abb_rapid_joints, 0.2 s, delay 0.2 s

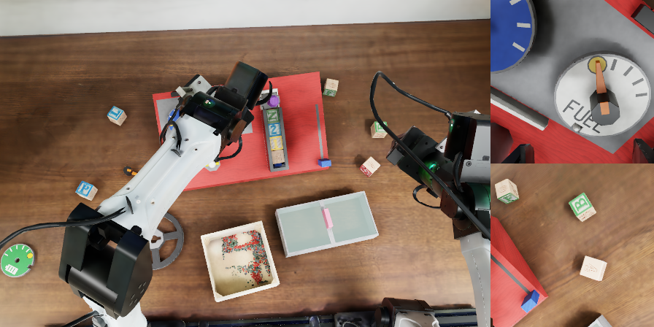R joints -7 62 62 -54 0 33, 289 -286 230, 60 -7 -80, -50 -82 -30, 87. L joints -32 107 92 -51 -18 -69, 408 59 153, 46 7 -88, 62 -74 27, 49. Camera 34 36 895, 36 -2 -93, -4 -100 1
T_ROB_R: MoveAbsJ [-6.8,62.4,62.3,-53.6,0.2,32.6], vmax, fine, tool0;
T_ROB_R: g_MoveTo 87.4;
T_ROB_L: MoveAbsJ [-32.2,107.5,91.6,-51.2,-18.0,-69.3], vmax, fine, tool0;
T_ROB_L: g_MoveTo 49.0;

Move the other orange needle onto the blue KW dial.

T_ROB_R: g_MoveTo 88.1;
T_ROB_L: MoveAbsJ [-32.5,109.7,93.2,-48.9,-19.6,-77.3], vmax, fine, tool0;
T_ROB_L: g_MoveTo 48.5;
